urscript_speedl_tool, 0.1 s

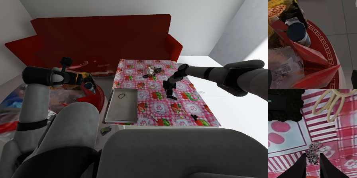R 293 530 496, 2 99 13, -96 -1 27, 15. L -384 323 412, -11 65 75, 98 19 -2, 89. Base. Camera 544, 0 72 70, 100 0 0

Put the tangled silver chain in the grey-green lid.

speedl(in_tool([-0.048, 0.002, -0.168, -0.02, -0.05, 0.03]), a=5) # right
rq_move(232) # right
speedl(in_tool([0.000, 0.000, 0.000, 0.00, 0.00, 0.00]), a=5) # left
rq_move(3) # left
set_base([0.000, 0.000, 0.00])
